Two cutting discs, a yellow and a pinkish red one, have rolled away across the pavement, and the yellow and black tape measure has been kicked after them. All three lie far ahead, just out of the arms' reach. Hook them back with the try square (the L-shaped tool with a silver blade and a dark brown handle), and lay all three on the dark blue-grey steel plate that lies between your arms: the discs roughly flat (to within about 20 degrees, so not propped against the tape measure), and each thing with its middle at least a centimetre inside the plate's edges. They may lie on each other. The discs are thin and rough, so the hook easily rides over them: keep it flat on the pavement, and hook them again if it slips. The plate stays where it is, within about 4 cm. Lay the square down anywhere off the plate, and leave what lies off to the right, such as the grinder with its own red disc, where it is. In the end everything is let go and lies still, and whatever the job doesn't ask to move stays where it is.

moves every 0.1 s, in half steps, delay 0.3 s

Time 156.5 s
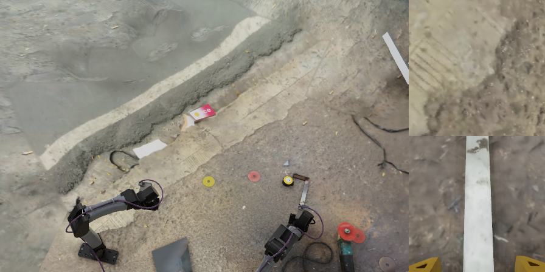C554 R625990476524567570594500467042 L425961482507586550599502483092

R500456530496500502540
R494442557490502505540
R484444576488504505533
R474468574485506507513
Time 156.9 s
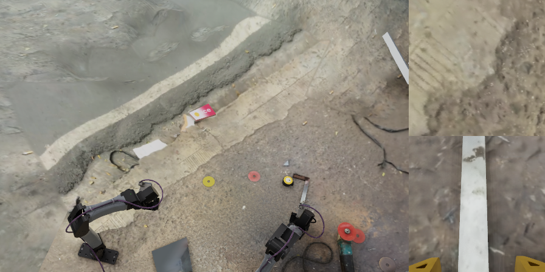C554 R627989478525567570594500467051 L425961482507586550599502483092

R469506559477512512507
R478538526473514516500
R482542526473516514500
R483532535475516512500
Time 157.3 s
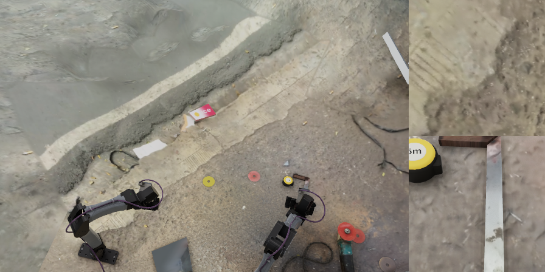C554 R625974494523563574596498472092 L425961482507586550599502483092

R480520556477516510500
R479518544479514508500
R477526540479514510500
R483538535477516510500
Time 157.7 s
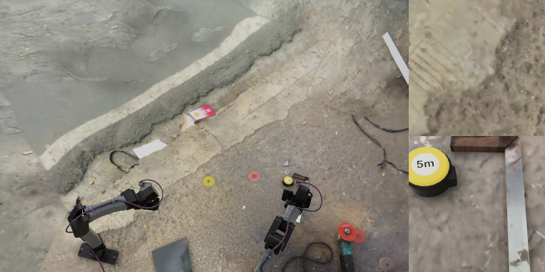C554 R623976504522568570596500470093 L425961482507586550599502483092

R485540539477516508500
R483542533477516508500
R485538511478514506500
R492540503480514506500
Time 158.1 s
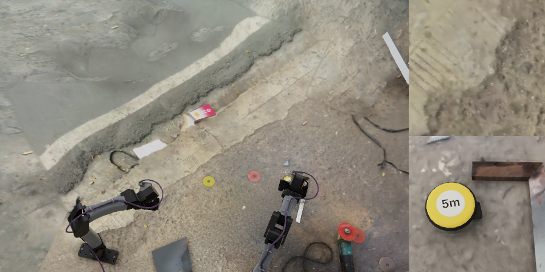C554 R619974517521570568595500470093 L425961482507586550599502483092

R498542498480514506500
R502544502482514503500
R496544502482512503500
R494542498482510503500
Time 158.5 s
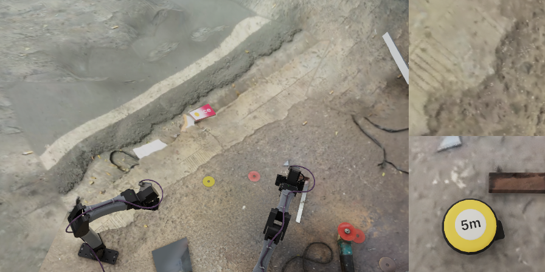C554 R617976523521573565595501468093 L425961482507586550599502483092

R494538498484510503500
R498536496484510503500
R498536496484510503500
R498536494484510503500
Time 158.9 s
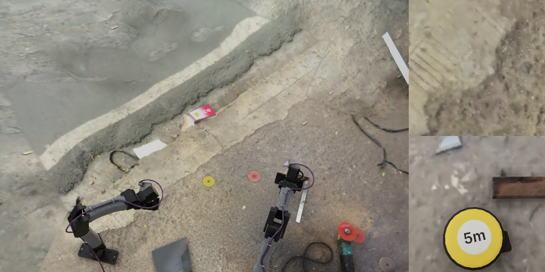C554 R616978527521575563594501467093 L425961482507586550599502483092

R497536488484510501500
R497534482484510501500
R499532482486510501500
R501530482488510501500
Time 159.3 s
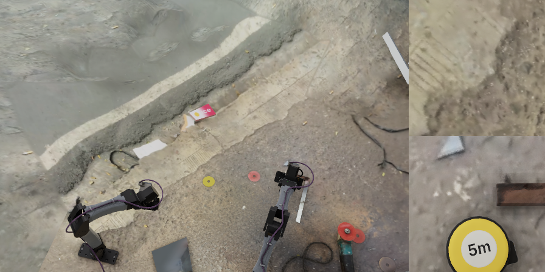C554 R616979529521575562594501467093 L425961482507586550599502483092

R501528484488510501500
R501528484488508501500
R499524488490506501500
R499512492
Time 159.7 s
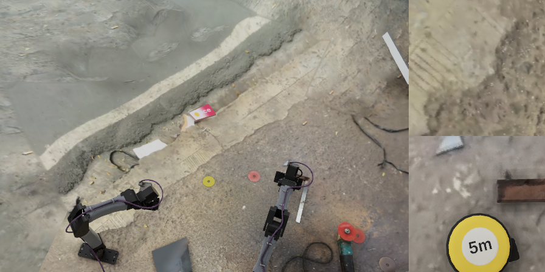C554 R616980529522576561594501465093 L425961482507586550599502483092

hold
R502490502
R500490504
R500490504
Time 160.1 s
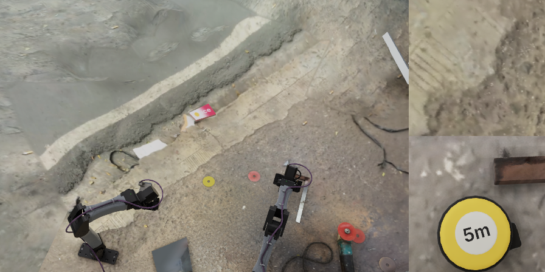C554 R616984527523580555593499463093 L425961482507586550599502483092

R500492504
R500494502
R500496502
hold
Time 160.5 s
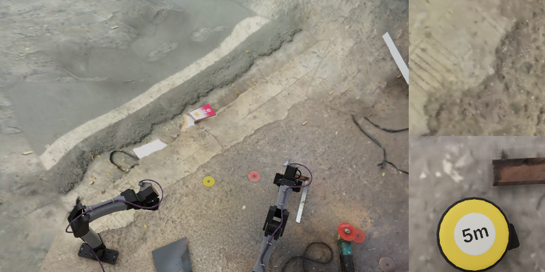C554 R616984527524580556593499462093 L425961482507586550599502483092

hold
R503518516
R509538531
R511556533
R506574522
R501564508494498502500
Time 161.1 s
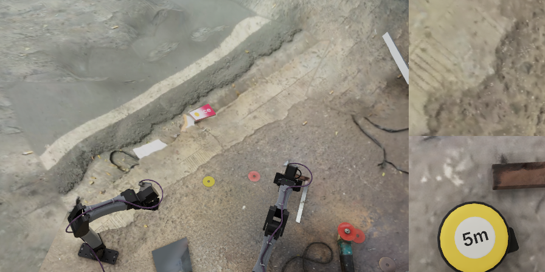C554 R617983528524579557593499462093 L425961482507586550599502483092

R501538508
R501512510
R501500510
R501500510506498500460
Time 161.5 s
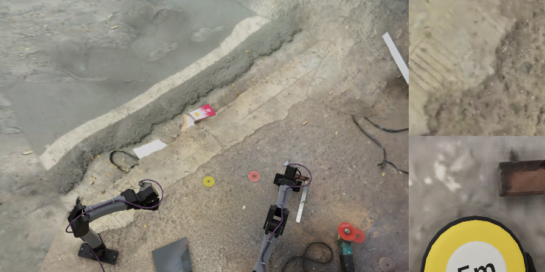C554 R618992531523580555593499462093 L425961482507586550599502483092

R501502508504498500460
R501502508504498500460
R501502508504498500460
R501502508504498500460
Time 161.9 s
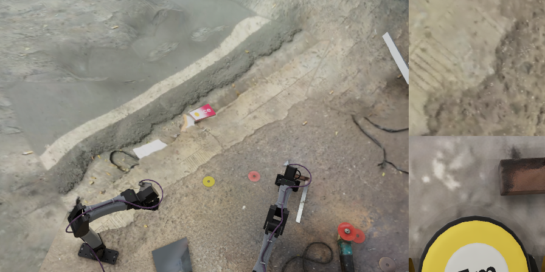C554 R618993531523580555593499462070 L425961482507586550599502483092

R501502508504498500460
R500486504
R498470498
R476450478502490500490
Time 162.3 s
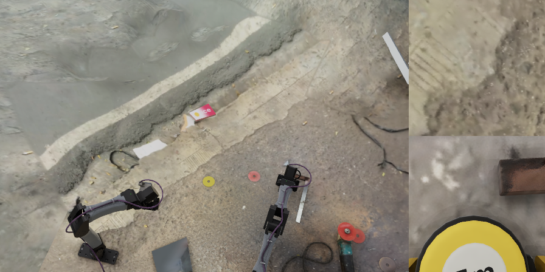C554 R618993531524580555593499462065 L425961482507586550599502483092

R454430455502482500490
R433422441502476502490
R419414438502472502490
R414406455510472499490
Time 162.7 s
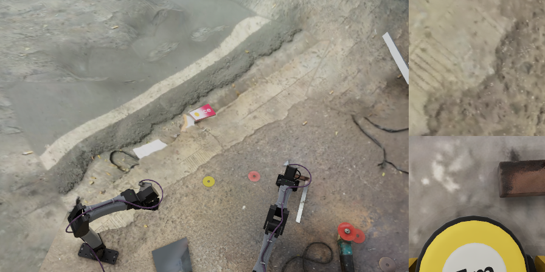C554 R617993530523580555593499463065 L425961482507586550599502483092

R434404477516476497490
R436402481518476495490
R436404477518476495490
R427410462516474497490
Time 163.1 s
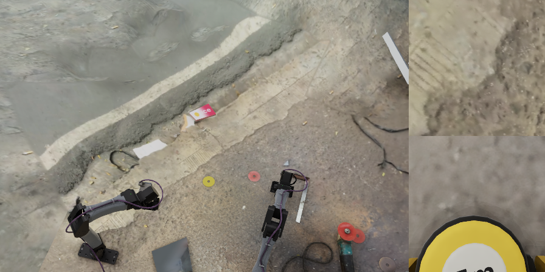C554 R606991519515584552596500472065 L425961482507586550599502483092

R437414471516478497490
R434416473516478497490
R432420471516476497490
R421424460514474499490
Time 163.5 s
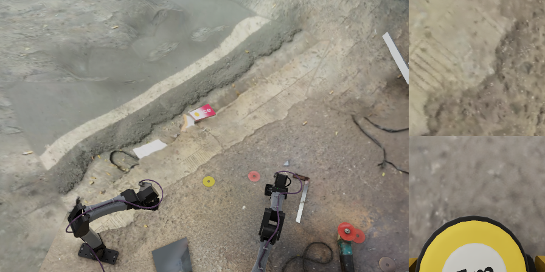C554 R596987514510584554598500482065 L425961482507586550599502483092

R433428467514478499490
R431428469516478499490
R429430468516478499490
R420434456514474499490
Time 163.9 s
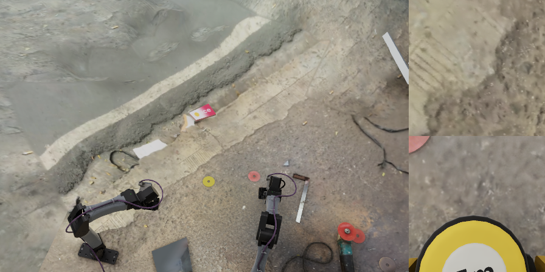C554 R586983508505583555600500491065 L425961482507586550599502483092

R433436465512478501490
R433438465514478501490
R431442461512478501490
R418448450510474501490
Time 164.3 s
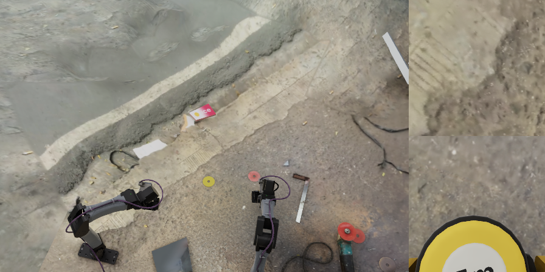C554 R575980503499583556600500501065 L425961482507586550599502483092

R429448460510478501490
R431448459510478501490
R430450455510478501490
R421454446508476501490
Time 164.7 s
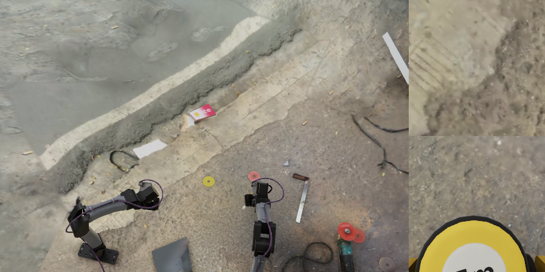C554 R564978497494582557599501510065 L425961482507586550599502483092

R432456453508478501490
R432458453508480503490
R434460449508480503490
R423464440506478504490
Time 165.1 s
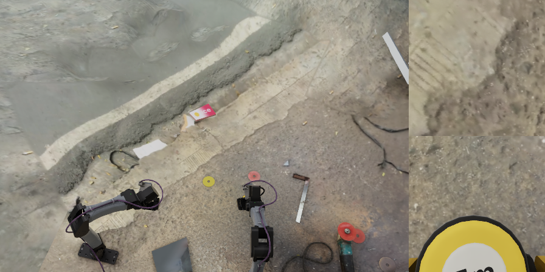C554 R553975492488582557598500520065 L425961482507586550599502483092

R436464451506480504490
R436462453506482504490
R436466449504482504490
R427470438504480504490
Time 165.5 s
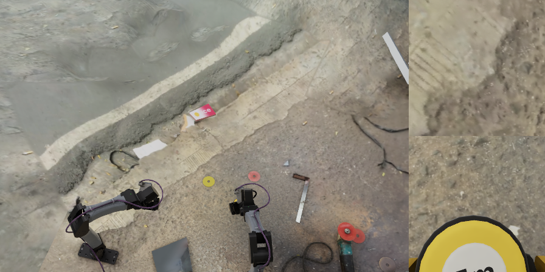C554 R542974486482581556595500530065 L425961482507586550599502483092

R439472445502484502490
R445472444502486502490
R445474444502488502490
R439476437500486502490
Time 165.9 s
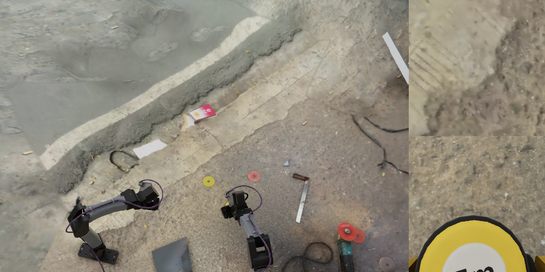C554 R530972480475580554591500541065 L425961482507586550599502483092

R451478442500488502490
R456478445500490502490
R455480443500490500490
R443480436500488500490
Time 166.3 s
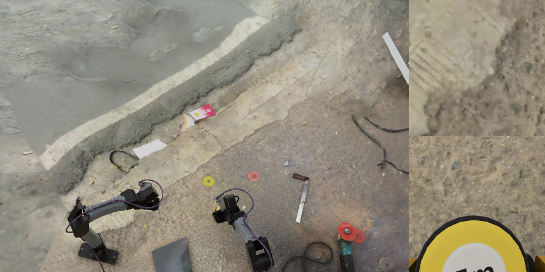C554 R518970474468579552586501551065 L425961482507586550599502483092

R453480444500490500490
R458482445500490500490
R460482447500492500490
R451482442502490500490
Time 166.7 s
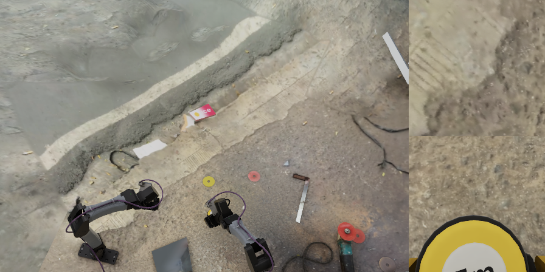C554 R506970468463579548580501560065 L425961482507586550599502483092

R460480449500490500490
R460480451500490500490
R460480453502492500490
R448478450502490500490
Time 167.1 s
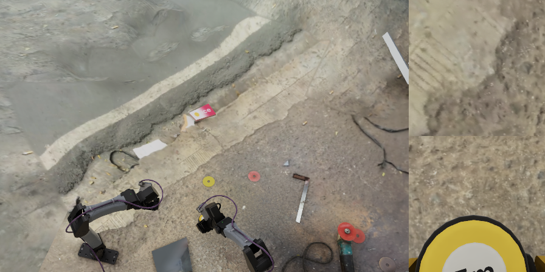C554 R495970460458580544574502567065 L425961482507586550599502483092

R455476459502490502490
R453476464502492502490
R449478468502492502490
R437480463502490500490
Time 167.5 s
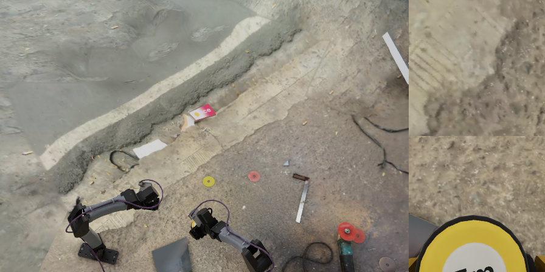C554 R486970452455580540567502574065 L425961482507586550599502483092

R447482468502490500490
R449482468502490500490
R449480470502492500490
R437480463502488500490
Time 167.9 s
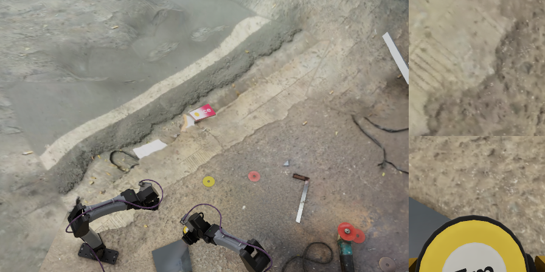C554 R476969445451580535560502580065 L425961482507586550599502483092

R449482466502490502490
R451484466502490500490
R449484466502490500490
R439482463502490502490
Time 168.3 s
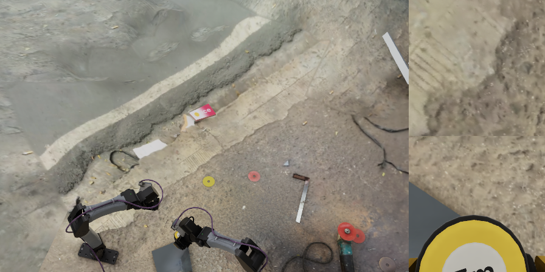C554 R465969439448579531553502585065 L425961482507586550599502483092

R449482466502490502490
R460484471502492502490
R466482479502496502490
R469482482502496502490
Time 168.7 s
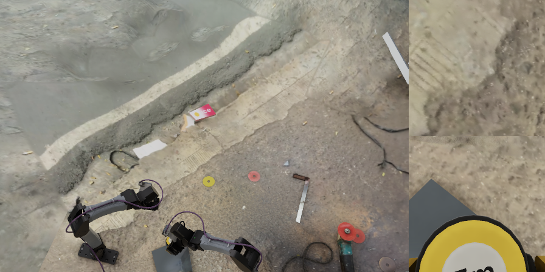C554 R456970432445580526545502589065 L425961482507586550599502483092

R470480480502496502490
R477480486
R483482491502500502490
R487482493502500500490
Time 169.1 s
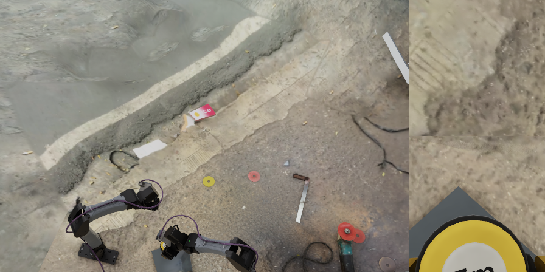C554 R449971427444580522540502592065 L425961482507586550599502483092

R490484495
R488482495502500500490
R489482493
R494482494502500500490
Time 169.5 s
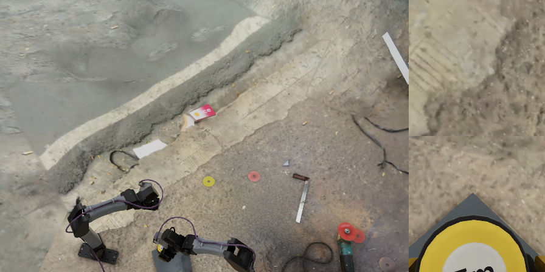C554 R446971424443579521537502593065 L425961482507586550599502483092

R500484498
R504484502
R504484504
R504484504
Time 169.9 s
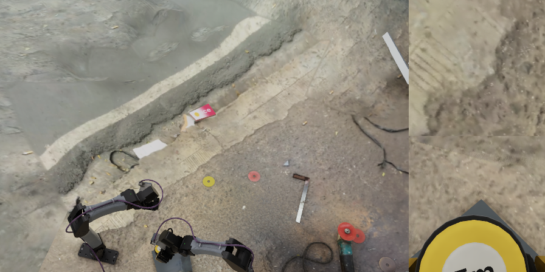C554 R443971423442579520535502594065 L425961482507586550599502483092

R504484504
R504484504
R504488504
R504490502
R502490502
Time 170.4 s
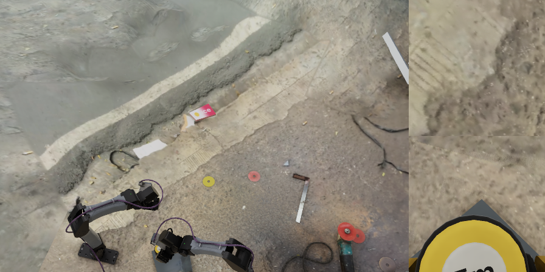C554 R443970423443579520535502594065 L425961482507586550599502483092

R502490500
R500488500
R498488500
R498488500
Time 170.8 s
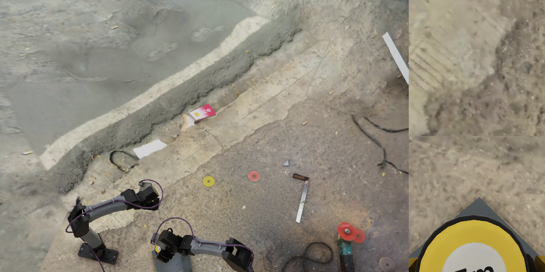C554 R444970423444580520536501593065 L425961482507586550599502483092

R498488500
R500490500
R500490500
R500492500
R500492500
R500494500
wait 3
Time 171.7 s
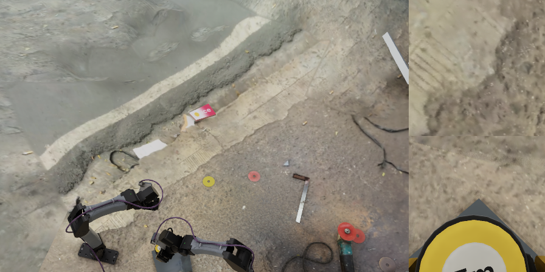C554 R444969423443580521536502593065 L425961482507586550599502483092

hold
R498524500
R496546500
R494576500
R492604499
R494606498
R494610498
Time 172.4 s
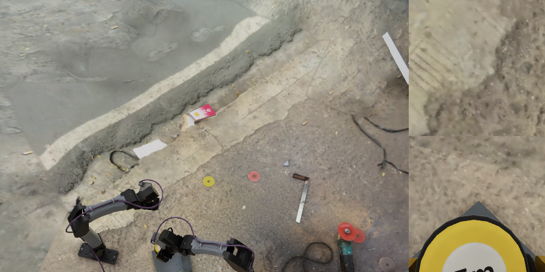C554 R444969423442578521536502593065 L425961482507586550599502483092

R494606498
R496594496
R498586496
R502572496
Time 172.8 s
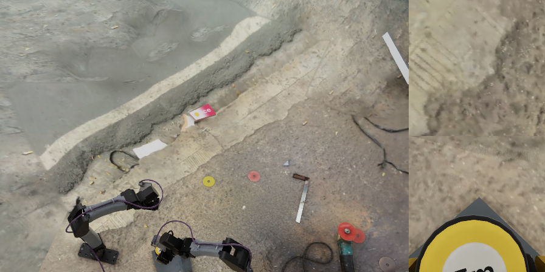C554 R443977423441578521536502593065 L425961482507586550599502483092

R502562496
R506558496498500494490
R508560495497500492490
R509562493497500490516
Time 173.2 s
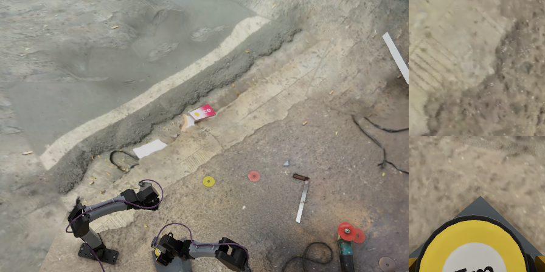C554 R442982424440577522536502593065 L425961482507586550599502483092

R511564493497500490516
R511556493497500490515
R514542495497500492500
R510524497498500494500
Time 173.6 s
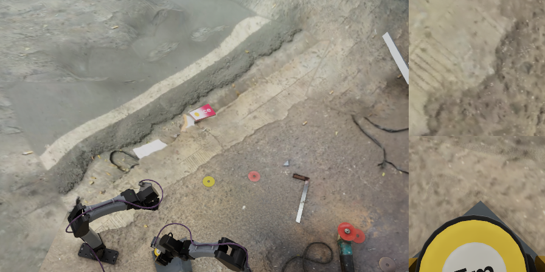C554 R441983424439576522536502593072 L425961482507586550599502483092

R506510500
R506484500
R510464497
R529444512
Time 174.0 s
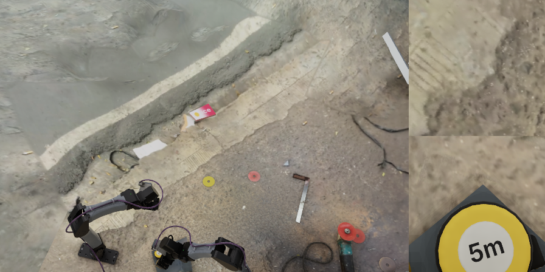C554 R442989423442578521536501593080 L425961482507586550599502483092

R548424528500502498500
R562414545500508502500
R573418558500514502500
R581440558500516498500
R571468534498510494500
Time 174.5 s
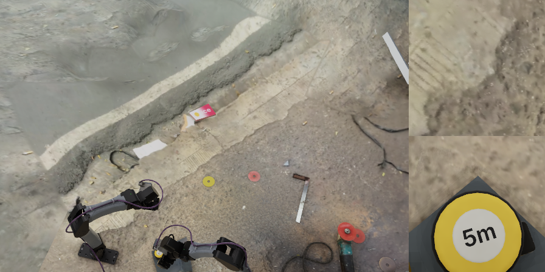C554 R445986425443579522538501593080 L425961482507586550599502483092

R573478532498510494514
R575474538498512496514
R582466550498514498508
R565462539500510498500
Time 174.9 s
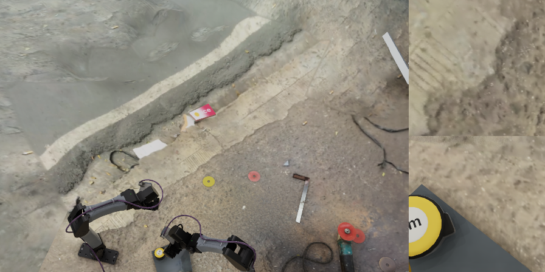C554 R454979435445578529548501588083 L425961482507586550599502483092

R563464537500510500500
R567472535500510498500
R578474542498512498500
R569474537498510498500
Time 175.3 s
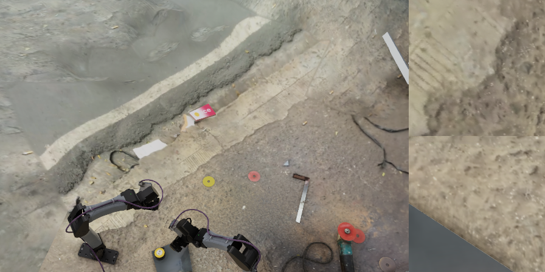C554 R464977444449579535557501582093 L425961482507586550599502483092

R565472535498510500500
R565474533498508500500
R573474540498512500500
R563476529498508500500
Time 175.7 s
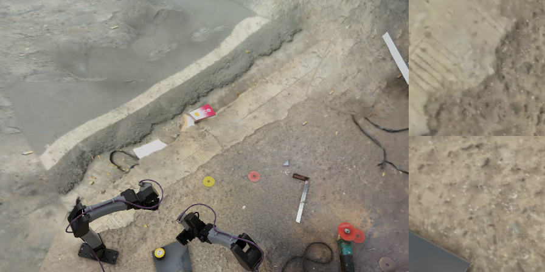C554 R473976453453579540565500576093 L425961482507586550599502483092

R560474527498508500500
R561476529498506500500
R571476540498510500500
R559474531498508502500
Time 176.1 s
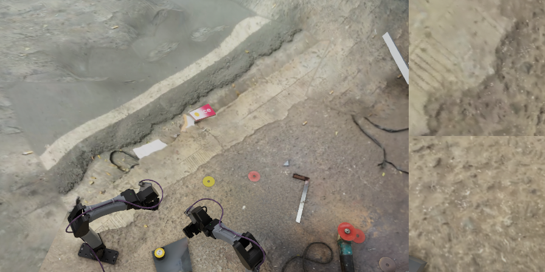C554 R483976461458579545573500569093 L425961482507586550599502483092

R555474532498508502500
R553474536498508502500
R562474547498510502500
R551472540500508502500
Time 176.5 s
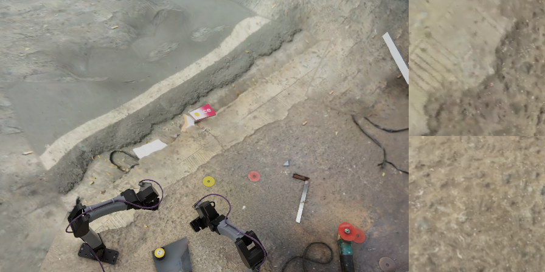C554 R493976469463579548579499561093 L425961482507586550599502483092

R546474543500506502500
R546482545498506502500
R557486556498510502500
R548488546496508502500
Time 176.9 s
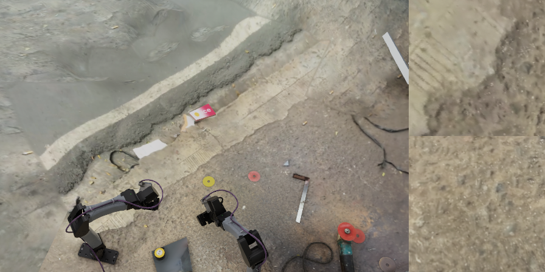C554 R503975476468579552585499553093 L425961482507586550599502483092

R546488545496508502500
R546486549498508502500
R557488556498512502500
R550490544498508500500
